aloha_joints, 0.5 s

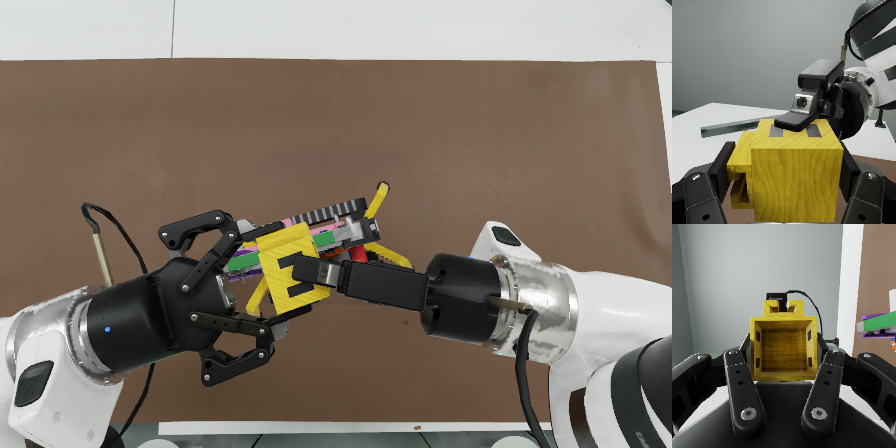R joints 31 -15 -3 -130 107 127 -30, 459 26 430, 19 98 -1, -1 -1 -100, 57. L joints -9 -27 -18 -138 -114 123 117, 460 37 439, 33 -94 1, -94 -33 0, 73. Camera 462 0 748, 11 0 -99, 0 -100 0
[-0.163, -0.472, -0.306, -2.400, -1.990, 2.144, 2.041, 0.83, 0.535, -0.269, -0.044, -2.260, 1.875, 2.208, -0.523, 0.65]

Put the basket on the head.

[-0.160, -0.472, -0.308, -2.401, -1.988, 2.145, 2.032, 0.95, 0.535, -0.267, -0.044, -2.258, 1.874, 2.208, -0.521, 0.19]
